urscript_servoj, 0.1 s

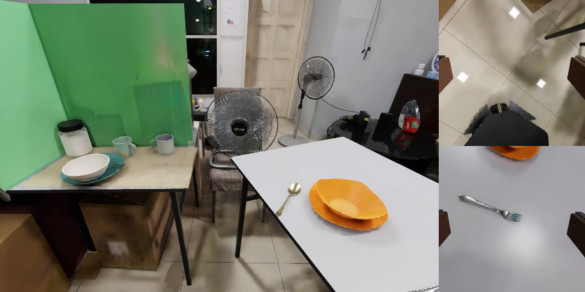R joints 101 29 -42 -114 125 97 10, 329 -541 333, 54 3 -84, 48 -83 28, 74. L joints -49 31 11 -116 69 -97 84, 438 479 237, 32 0 -95, 61 -77 20, 74. Torso joints 406. Base. Head 0 28. Camera 125 -1 542, 88 0 -47, 0 -100 0
servoj([1.7563, 0.5088, -0.7411, -1.9865, 2.1809, 1.6854, 0.1688]) # right
rq_move(0) # right
servoj([-0.8636, 0.5375, 0.1972, -2.0221, 1.2091, -1.6983, 1.4599]) # left
rq_move(0) # left
set_torso([0.406])
set_base([0.000, 0.000, 0.0000])
set_head([0.0000, 0.4915])

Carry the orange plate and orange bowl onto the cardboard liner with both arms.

set_base([0.009, -0.002, -0.0007])
